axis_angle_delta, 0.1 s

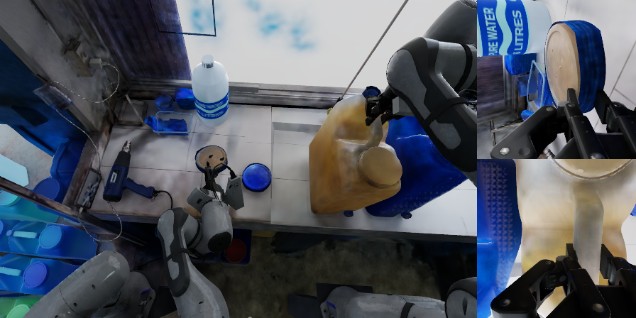R 504 -365 413, -4 6 -100, 2 100 6, 30. L 436 139 116, 82 23 -52, -50 -14 -86, 27. Camera 57 7 1034, 44 2 -90, 6 -100 1

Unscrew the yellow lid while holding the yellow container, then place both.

right position: 2.2 -1.0 -1.9; rotation: -0.66 0.44 0.61 2.3; gripper: 0.0
left position: 1.3 0.8 -3.4; rotation: 0.30 -0.94 -0.14 3.1; gripper: 0.0
